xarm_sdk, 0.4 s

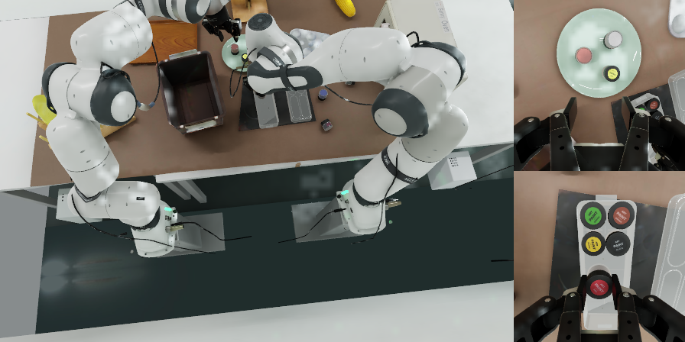R 402 -62 79, -1 0 -100, 5 -100 0, 33. L 591 41 154, 2 -22 -97, -34 -92 20, 56. Camera -209 7 1086, 28 -2 -96, -10 -99 -1
right.set_servo_cartesian([401.9, -61.8, 79.4, -179.9, 0.3, 2.9])
right.set_gripper_position(322)
left.set_servo_cartesian([590.6, 41.2, 154.3, 168.3, -5.5, -19.4])
left.set_gripper_position(548)

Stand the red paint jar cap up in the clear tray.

right.set_servo_cartesian([401.9, -59.7, 78.4, -180.1, 0.2, 3.1])
right.set_gripper_position(0)
left.set_servo_cartesian([638.5, 48.6, 123.5, 174.6, -1.1, -7.0])
left.set_gripper_position(549)
